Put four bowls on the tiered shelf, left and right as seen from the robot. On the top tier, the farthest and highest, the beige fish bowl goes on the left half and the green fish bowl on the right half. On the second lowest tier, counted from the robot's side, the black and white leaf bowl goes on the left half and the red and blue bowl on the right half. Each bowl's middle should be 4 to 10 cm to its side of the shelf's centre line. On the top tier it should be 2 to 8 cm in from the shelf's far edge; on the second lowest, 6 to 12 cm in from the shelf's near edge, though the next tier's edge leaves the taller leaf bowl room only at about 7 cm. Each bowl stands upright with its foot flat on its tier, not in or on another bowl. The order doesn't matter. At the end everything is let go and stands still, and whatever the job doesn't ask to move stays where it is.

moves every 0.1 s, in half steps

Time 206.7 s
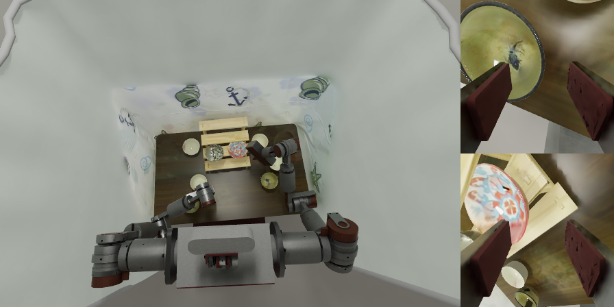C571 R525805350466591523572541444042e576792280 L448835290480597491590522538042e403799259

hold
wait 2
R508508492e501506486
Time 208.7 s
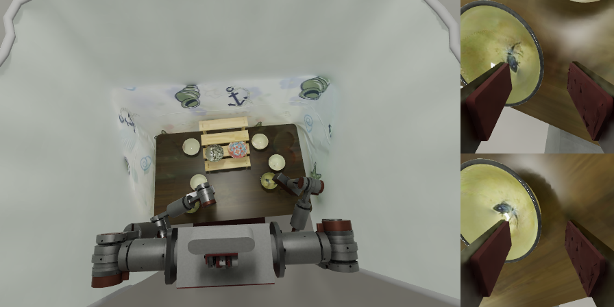C571 R569838313481597514577523441042e577801229 L448837291479597491590523538042e402799258

R496526504 L496526504e505508474
R496524504 L496526500e508510466
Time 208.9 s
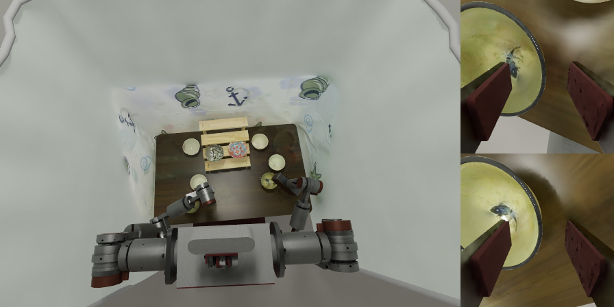C571 R568841313481597514577524441042e577801229 L447840291479597491590523538042e402800256

R496524504e512502493 L496526496
R496526504500500500490e512502493 L494526496500500500490
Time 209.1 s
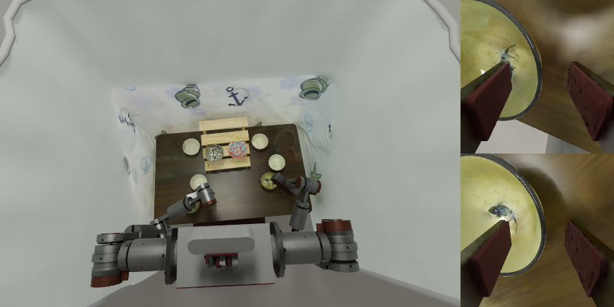C571 R567844314481597514577524441040e577801228 L447843291480597491590522538040e402800254

R498526502500500498490 L494526498500500500490
R496522502500500500485 L494522498500500500486e507506470
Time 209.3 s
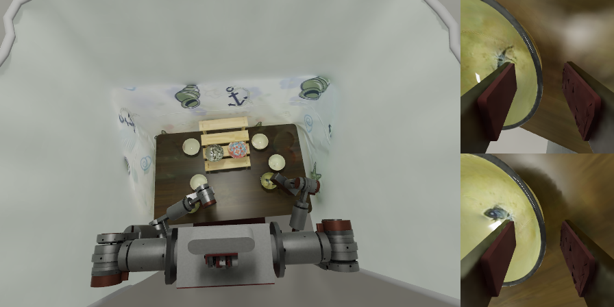C571 R567846314481597514577523441031e578801227 L446846290479597491590523538031e401801252

R496518502500500500488 L494520500500500500488e514508467
R498510500500500500472 L500512496500498500472
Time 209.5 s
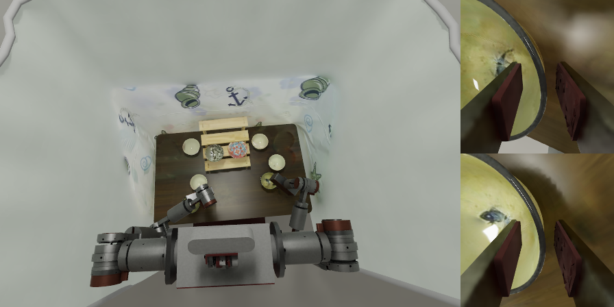C571 R567848314481597514577523441016e578801227 L445847290479597491590523538016e402801249

R500504500500500500476 L500502498500500500476
R500502500500500500493 L500500500500500500494
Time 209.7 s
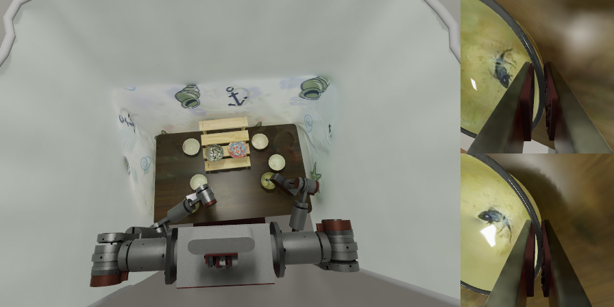C571 R567848314481597514577523441003e578801226 L445848290479597491590523538006e402801249

L500500500500500500495
L500500500500500500495
L500500500500500500495
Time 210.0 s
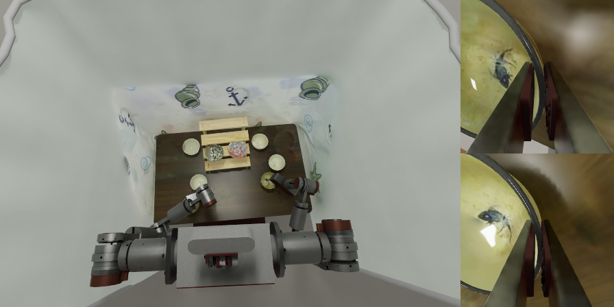C571 R567848314481597515577524441003e578801226 L445848290479597491590523538006e402801249

R500486500 L500478502
R500470500 L500456500
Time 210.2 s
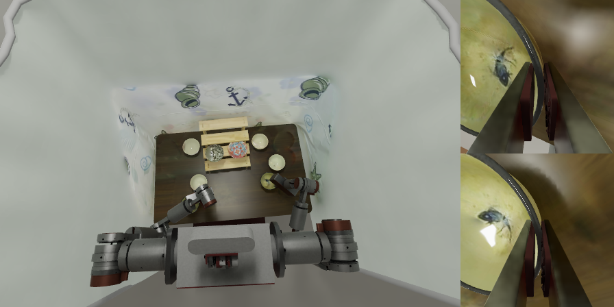C571 R566847313481597513577523441003e578801227 L445845290479597490589523538006e403801250

R494450506500502500498 L508430510500516500495
R489436514500506500498 L515412523500532500495
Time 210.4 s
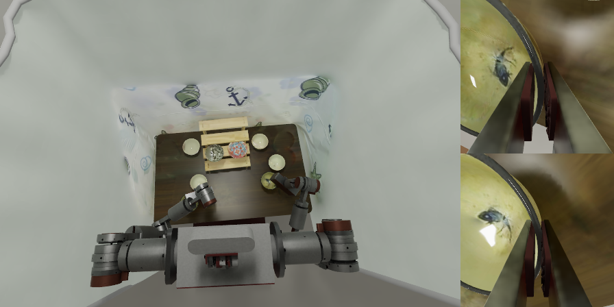C571 R566841314482597513576522440003e577801230 L446837291478597492592524531006e405800253

R479434527500506500498 L522416543500538500495e539476560
R470436539500506500498e489500570 L527428557502538500495e539470566
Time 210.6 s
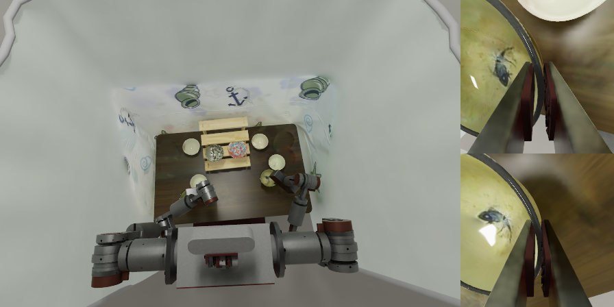C571 R565836316482598513575522438003e575801234 L448830295478597494595523519006e408798258

R464438550502506500498e488496582 L529436565502536498495
R459440558502506500498 L527442569500538498495
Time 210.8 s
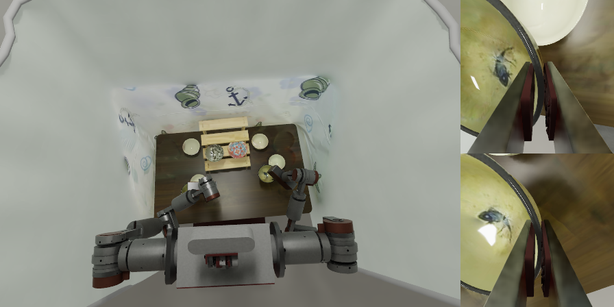C571 R560828322483597514573523436003e573800244 L451822303478597499597522503006e412794268

R457440560500508500498 L525442571500538500495
R457438558500506500498 L525442571502538500495
